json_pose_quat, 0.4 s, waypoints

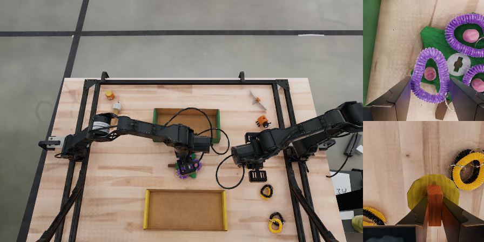R -47 -258 81, 1 1 -100, 100 -1 1, 12. L -13 14 45, 2 -5 -100, -97 -26 -1, 37. Camera -301 6 1047, 41 1 -91, 0 -100 -1
{"right": {"position": [-0.047, -0.258, 0.081], "rotation": [0.002, -0.709, -0.705, -0.005], "gripper": 0.012}, "left": {"position": [-0.013, 0.014, 0.045], "rotation": [0.011, 0.793, -0.609, 0.024], "gripper": 0.037}}

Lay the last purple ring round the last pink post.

{"right": {"rotation": [0.001, -0.709, -0.705, -0.005], "gripper": 0.000}, "left": {"position": [-0.014, 0.015, 0.025], "rotation": [0.009, 0.793, -0.609, 0.022], "gripper": 0.000}}
